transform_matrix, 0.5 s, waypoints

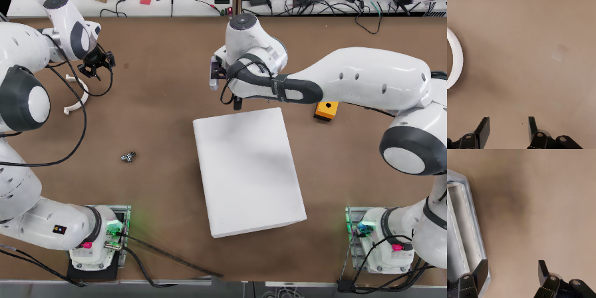R 441 3 176, -10 0 -100, 99 -2 -10, 64. L 593 544 119, -3 4 -100, 54 -84 -4, 47. Camera -43 38 1056, 32 2 -95, 0 -100 -2
right matrix: 0.024 0.995 -0.098 0.441 1.000 -0.024 0.002 0.003 0.000 -0.098 -0.995 0.176; gripper: 0.064
left matrix: 0.842 0.539 -0.026 0.593 0.540 -0.841 0.036 0.544 -0.002 -0.044 -0.999 0.119; gripper: 0.047

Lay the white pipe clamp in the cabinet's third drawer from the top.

right matrix: 0.034 0.994 -0.106 0.443 0.999 -0.034 0.002 0.008 -0.002 -0.106 -0.994 0.176; gripper: 0.063
left matrix: 0.837 0.547 0.002 0.594 0.547 -0.837 0.003 0.577 0.003 -0.002 -1.000 0.109; gripper: 0.046
